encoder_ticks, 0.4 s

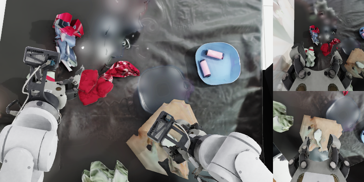R joints -73 -52 58 -116 -51 -19 69, 356 -99 75, 26 46 -85, 87 -49 0, 62. L joints 82 -85 -79 -122 89 6 -65, 485 183 203, 82 -6 -57, -10 -99 -4, 83. Camera 224 -12 1129, 23 1 -97, 6 -100 0
1221,1453,2710,734,1468,1831,2836,62,2978,1081,1153,664,3064,2122,1314,83

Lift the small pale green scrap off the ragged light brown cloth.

1237,1458,2687,743,1472,1834,2830,61,2973,1054,1140,654,3101,2174,1310,84
